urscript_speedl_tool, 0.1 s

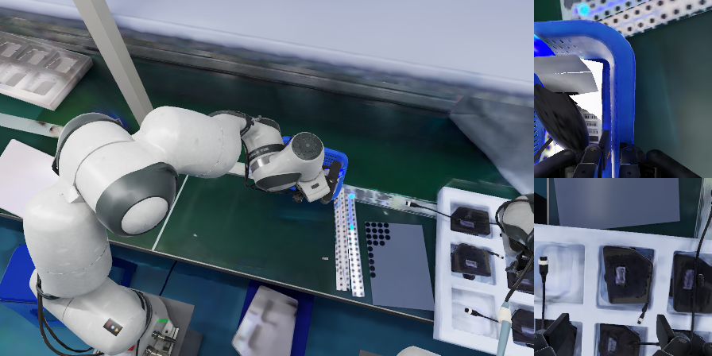R 621 875 257, 0 100 1, 18 -1 98, 89. L 112 977 499, 7 98 20, -33 21 -92, 16. Camera 1076, 0 88 48, 100 0 0

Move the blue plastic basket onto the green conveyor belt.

speedl(in_tool([0.000, 0.000, 0.000, 0.00, 0.00, 0.00]), a=5) # right
rq_move(0) # right
speedl(in_tool([-0.032, -0.138, 0.026, 0.00, 0.00, 0.00]), a=5) # left
rq_move(255) # left
